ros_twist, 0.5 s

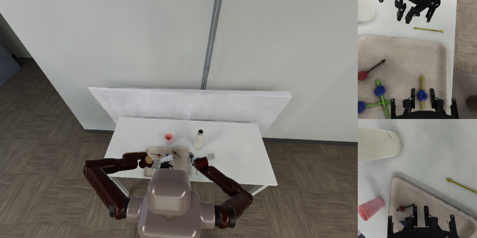R 421 -104 85, 49 18 -85, -80 -30 -52, 13. L 348 43 41, 16 -68 -72, -97 -23 0, 28. Camera -118 -35 1232, 63 4 -77, 7 -100 1

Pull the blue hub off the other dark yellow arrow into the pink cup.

right_twist: {linear: {x: 0.000, y: 0.000, z: 0.000}, angular: {x: 0.00, y: 0.00, z: 0.00}}
right_gripper: {position: 0.012}
left_twist: {linear: {x: 0.000, y: -0.003, z: -0.014}, angular: {x: 0.00, y: 0.00, z: 0.00}}
left_gripper: {position: 0.036}
